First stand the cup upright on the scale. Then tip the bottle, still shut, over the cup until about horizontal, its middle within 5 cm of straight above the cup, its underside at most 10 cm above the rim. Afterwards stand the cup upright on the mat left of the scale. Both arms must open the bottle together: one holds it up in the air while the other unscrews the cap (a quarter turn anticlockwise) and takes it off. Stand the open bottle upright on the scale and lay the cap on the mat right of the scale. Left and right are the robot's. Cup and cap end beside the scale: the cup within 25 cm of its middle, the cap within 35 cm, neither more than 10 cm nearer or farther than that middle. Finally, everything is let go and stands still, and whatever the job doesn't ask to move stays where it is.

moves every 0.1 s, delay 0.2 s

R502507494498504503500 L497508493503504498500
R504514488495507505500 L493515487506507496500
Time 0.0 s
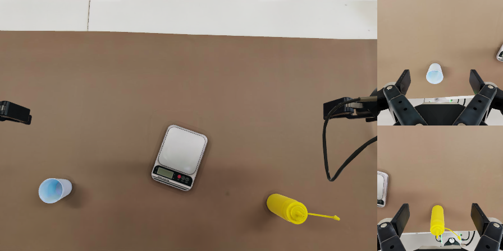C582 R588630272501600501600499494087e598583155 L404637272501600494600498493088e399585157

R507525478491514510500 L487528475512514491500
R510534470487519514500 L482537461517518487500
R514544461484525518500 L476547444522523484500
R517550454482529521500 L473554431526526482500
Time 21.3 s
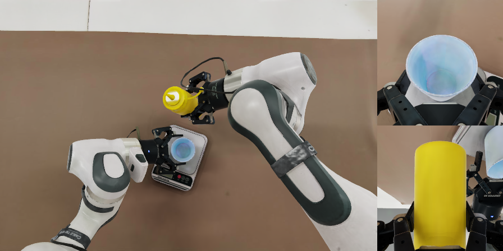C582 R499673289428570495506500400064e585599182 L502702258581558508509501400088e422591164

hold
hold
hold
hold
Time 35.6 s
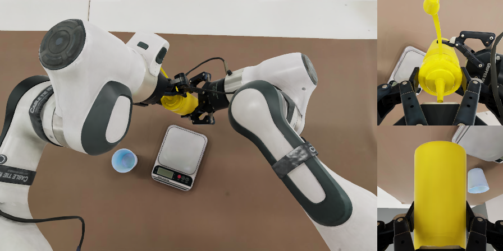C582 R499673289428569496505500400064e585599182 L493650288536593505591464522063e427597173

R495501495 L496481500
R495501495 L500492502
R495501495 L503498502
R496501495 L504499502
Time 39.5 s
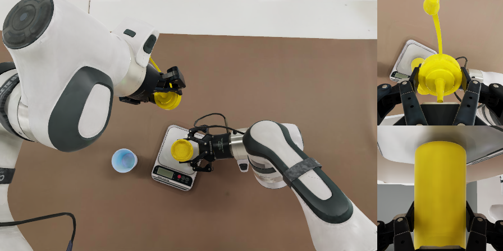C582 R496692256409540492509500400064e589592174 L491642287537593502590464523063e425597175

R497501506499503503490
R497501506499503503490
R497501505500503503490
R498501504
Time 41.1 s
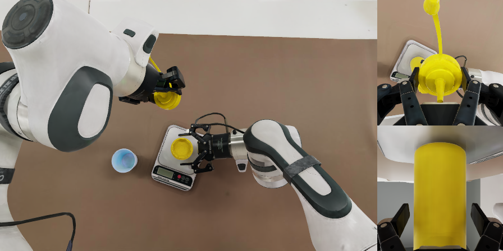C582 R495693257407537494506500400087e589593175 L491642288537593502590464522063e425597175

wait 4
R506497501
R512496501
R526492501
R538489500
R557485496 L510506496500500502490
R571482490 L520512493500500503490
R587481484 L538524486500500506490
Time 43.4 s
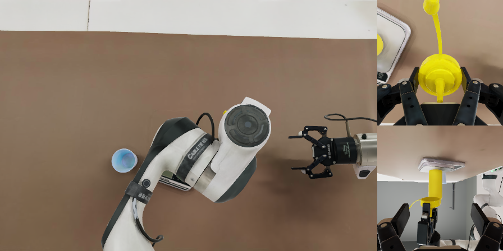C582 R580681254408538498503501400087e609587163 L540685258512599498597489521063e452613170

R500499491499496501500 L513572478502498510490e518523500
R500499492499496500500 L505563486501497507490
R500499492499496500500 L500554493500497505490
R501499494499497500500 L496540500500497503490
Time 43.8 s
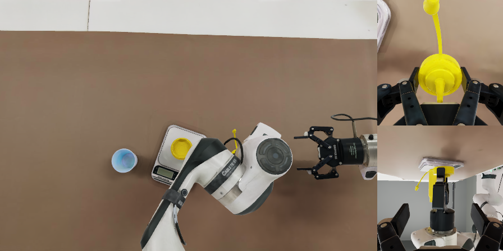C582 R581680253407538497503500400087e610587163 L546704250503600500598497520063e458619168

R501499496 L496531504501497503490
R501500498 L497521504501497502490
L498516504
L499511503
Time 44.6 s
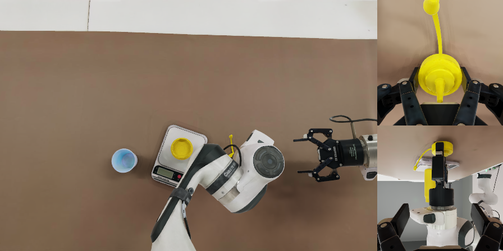C582 R581680251408538494506500400087e610587163 L546718248501600500598499521063e461623168

L500505504
L500503504
L500502504
L500502504
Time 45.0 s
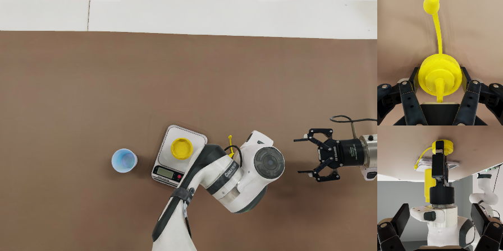C582 R581680252408538494506500400087e610587163 L546719248500600500597500522063e461623168

L500501504
L500501503
L500501503
L500501503
L500501503
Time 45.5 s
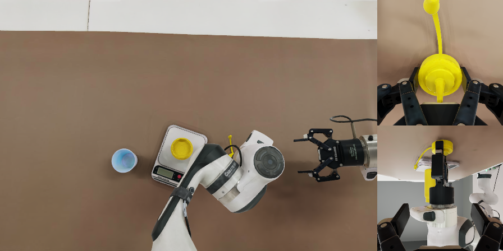C582 R581680251408538494506499400087e610587163 L546719248500600500597500523063e461623168

L500501503
L500501502
hold
hold
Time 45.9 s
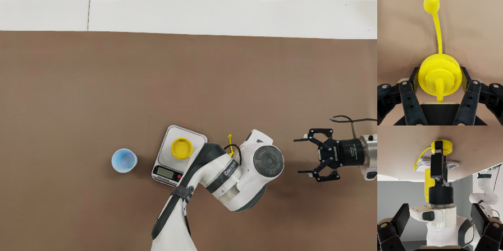C582 R581680252408538494506499400087e610587163 L545719249500600500597500523063e461624169

hold
L500501500500501500525
L500501500500501500525
L500501500500501500525
L500501500500500500521
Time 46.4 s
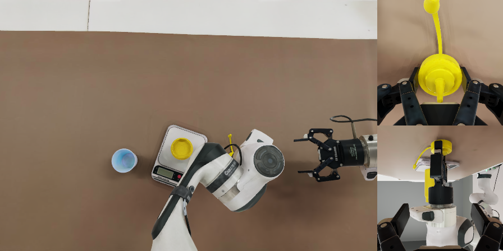C582 R581680252408538494506499400087e610587163 L546719249500600500597500523065e461624169

L501497499500501500508
L502494498
L501493498
L500495498
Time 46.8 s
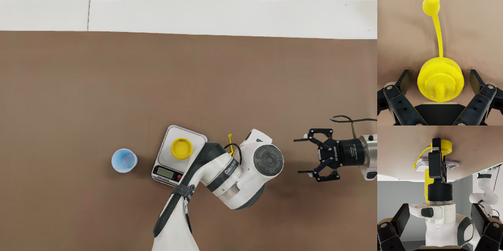C582 R581680252408538494506499400087e610587163 L546721250499600501597501523088e461625169

L498497497
L497498497
L497498497
L497498497
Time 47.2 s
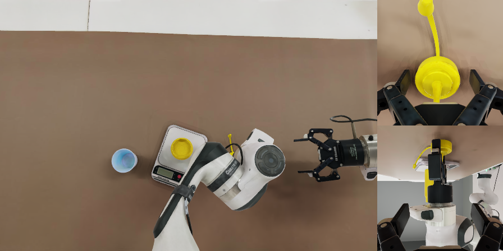C582 R581680252408538494506499400087e610587163 L546720250500600501597500522088e461625169

L497491496
L497485496
L498467497
L498453497
L497437491
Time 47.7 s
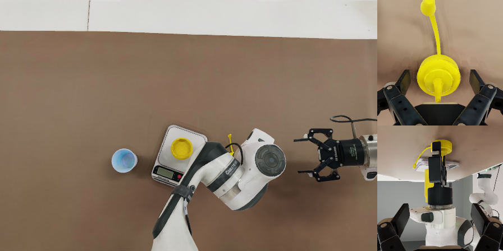C582 R581680252408538494506499400087e610587163 L546716250500600500598500522088e460623169

L496427485
L492428469
L489431456
L484440440
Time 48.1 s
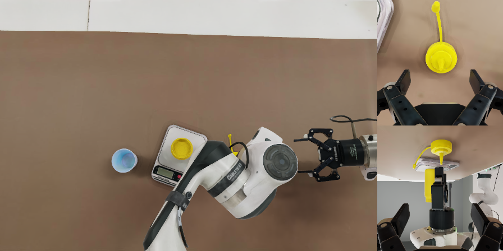C582 R581680252408538494506499400087e610587163 L545699248500600500598500521088e457617167

L479447428
L475453424
L473457424498497500500
L475465436498498499500
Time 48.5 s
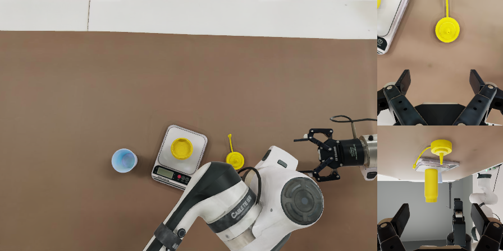C582 R581680252408538494506499400087e610587163 L543679233499600502598500520088e449605158

L478473448
L484487468
L489497482
L494503492
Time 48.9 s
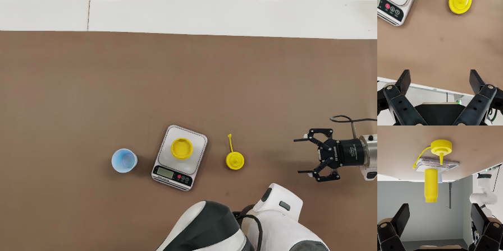C582 R581680252408538494506499400087e610587163 L537666214500600500598500520088e437593151

L498505496
L500504497
L501502498
L502501498
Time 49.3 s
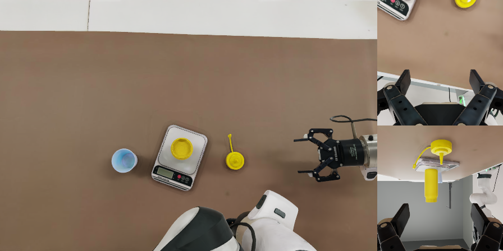C582 R581680252408538494506499400087e610587163 L535666213499600499598501521088e433592150

L502500499
hold
hold
hold
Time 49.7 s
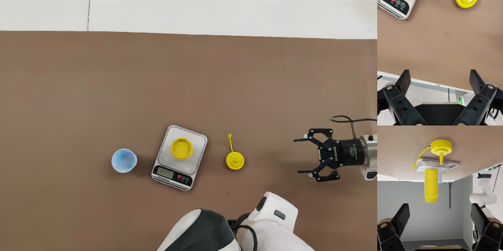C582 R581680252408538494506499400087e610587163 L535667212499600500598501522088e433592149

hold
hold
hold
hold
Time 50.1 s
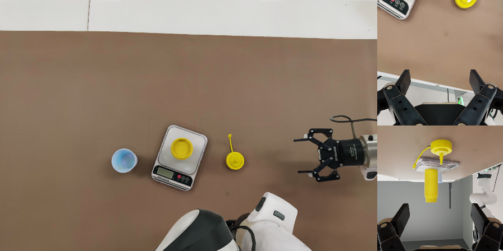C582 R581680252408538494506499400087e610587163 L535666212500600500598500522088e433591149

hold
hold
hold
hold
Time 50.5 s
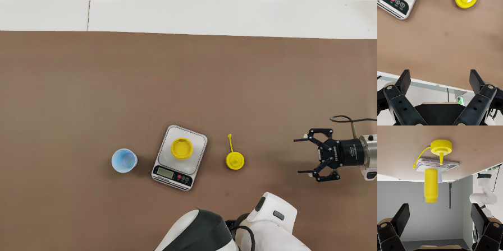C582 R581680252408538494506499400087e610587163 L535666212500600500598500522088e433591149

hold
hold
hold
hold
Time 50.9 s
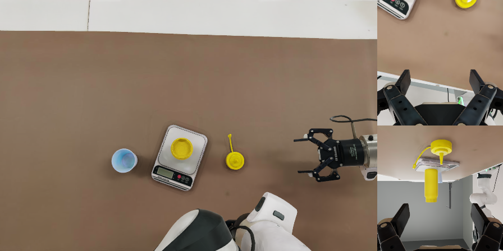C582 R581680252408538494506499400087e610587163 L535666212500600500598500522088e433591149

hold
hold
hold
hold
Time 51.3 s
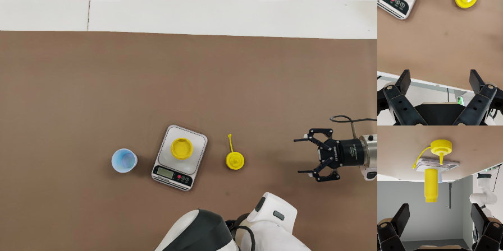C582 R581680252408538494506499400087e610587163 L535666212500600500598500522088e433591149

done
